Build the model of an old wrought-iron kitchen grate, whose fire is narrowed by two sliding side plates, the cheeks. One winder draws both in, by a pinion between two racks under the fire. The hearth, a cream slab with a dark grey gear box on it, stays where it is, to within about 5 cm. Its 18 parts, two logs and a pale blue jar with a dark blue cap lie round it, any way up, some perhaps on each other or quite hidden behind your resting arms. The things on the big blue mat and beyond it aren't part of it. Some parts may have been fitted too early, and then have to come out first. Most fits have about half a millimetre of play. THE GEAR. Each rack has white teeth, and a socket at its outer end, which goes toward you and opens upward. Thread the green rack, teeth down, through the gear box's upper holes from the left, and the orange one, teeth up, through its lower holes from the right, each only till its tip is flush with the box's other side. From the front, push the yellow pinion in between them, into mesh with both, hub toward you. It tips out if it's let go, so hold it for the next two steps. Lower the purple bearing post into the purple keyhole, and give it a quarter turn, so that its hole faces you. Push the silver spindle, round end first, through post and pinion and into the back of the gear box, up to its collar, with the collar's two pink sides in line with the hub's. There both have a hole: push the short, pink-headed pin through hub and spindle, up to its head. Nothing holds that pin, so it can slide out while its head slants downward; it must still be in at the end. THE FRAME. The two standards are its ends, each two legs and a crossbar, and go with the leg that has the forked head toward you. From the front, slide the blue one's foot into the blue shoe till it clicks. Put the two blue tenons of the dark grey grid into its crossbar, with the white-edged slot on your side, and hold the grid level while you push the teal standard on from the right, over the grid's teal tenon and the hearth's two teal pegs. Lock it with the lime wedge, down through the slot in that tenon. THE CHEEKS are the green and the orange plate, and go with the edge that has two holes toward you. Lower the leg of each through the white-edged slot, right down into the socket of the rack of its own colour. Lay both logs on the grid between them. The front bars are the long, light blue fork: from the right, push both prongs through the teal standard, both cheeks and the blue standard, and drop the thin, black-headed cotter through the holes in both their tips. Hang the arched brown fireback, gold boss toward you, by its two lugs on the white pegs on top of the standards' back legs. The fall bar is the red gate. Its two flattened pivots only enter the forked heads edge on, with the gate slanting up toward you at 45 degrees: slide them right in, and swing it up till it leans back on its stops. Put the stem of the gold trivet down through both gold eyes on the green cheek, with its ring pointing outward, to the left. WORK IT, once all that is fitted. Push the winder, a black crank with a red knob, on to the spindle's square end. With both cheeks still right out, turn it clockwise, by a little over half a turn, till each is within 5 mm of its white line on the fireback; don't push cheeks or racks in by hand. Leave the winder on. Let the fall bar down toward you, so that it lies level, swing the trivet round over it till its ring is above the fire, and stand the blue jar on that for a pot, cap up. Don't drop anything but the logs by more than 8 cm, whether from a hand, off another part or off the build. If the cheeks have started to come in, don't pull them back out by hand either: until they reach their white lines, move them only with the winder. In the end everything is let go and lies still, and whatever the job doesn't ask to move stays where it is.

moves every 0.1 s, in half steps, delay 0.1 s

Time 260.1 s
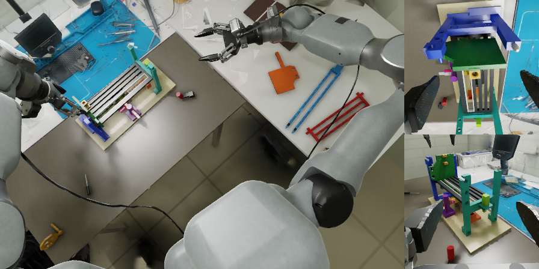C574 R495716377403517484484500599080e616658330 L410715333519597517430501571083e422616237

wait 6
Re485476504
Re466452511
R501504498e460448510
R503504499
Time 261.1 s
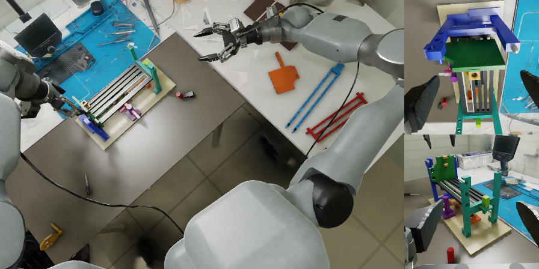C574 R495715377403517484484500599080e613654332 L410715332519597517430501571083e422617237

hold
R503498504
hold
hold
